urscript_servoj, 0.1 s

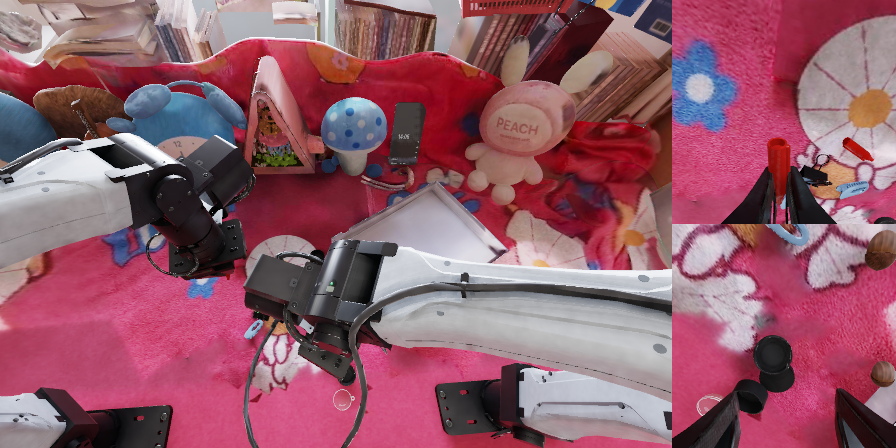R joints 68 94 65 -61 0 10, 107 -48 69, 0 1 -100, 85 -53 0, 56. L joints -37 94 68 -63 2 -50, 227 130 81, 0 -3 -100, 23 -97 3, 10. Camera 35 -26 547, 50 -7 -86, -7 -100 4
servoj([1.1823, 1.6323, 1.1291, -1.0582, 0.0001, 0.1766]) # right
rq_move(109) # right
servoj([-0.6477, 1.6371, 1.1864, -1.0996, 0.0291, -0.8802]) # left
rq_move(230) # left

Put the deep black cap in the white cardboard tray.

servoj([1.1904, 1.6453, 1.1139, -1.0311, 0.0145, 0.0666]) # right
rq_move(108) # right
servoj([-0.6476, 1.6276, 1.1997, -1.0977, 0.0250, -0.8887]) # left
rq_move(255) # left
